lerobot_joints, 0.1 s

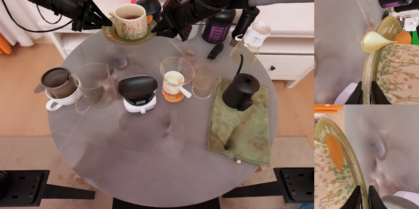R joints 39 122 99 -19 -22 70, 407 14 159, 30 73 -62, -22 -58 -78, 10. L joints -13 119 96 -39 52 -24, 438 165 160, 11 -83 -54, -11 -55 83, 9. Camera -32 19 460, 51 -1 -86, -1 -100 1
{"right_j1.pos": 39.4, "right_j2.pos": 121.5, "right_j3.pos": 98.5, "right_j4.pos": -19.1, "right_j5.pos": -22.0, "right_j6.pos": 70.5, "right_grip.pos": 10, "left_j1.pos": -12.9, "left_j2.pos": 119.2, "left_j3.pos": 95.6, "left_j4.pos": -38.8, "left_j5.pos": 52.0, "left_j6.pos": -23.7, "left_grip.pos": 9}

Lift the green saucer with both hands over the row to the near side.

{"right_j1.pos": 40.7, "right_j2.pos": 114.0, "right_j3.pos": 90.2, "right_j4.pos": -16.5, "right_j5.pos": -20.6, "right_j6.pos": 69.4, "right_grip.pos": 0, "left_j1.pos": -15.6, "left_j2.pos": 111.5, "left_j3.pos": 87.5, "left_j4.pos": -34.4, "left_j5.pos": 49.3, "left_j6.pos": -27.0, "left_grip.pos": 0}
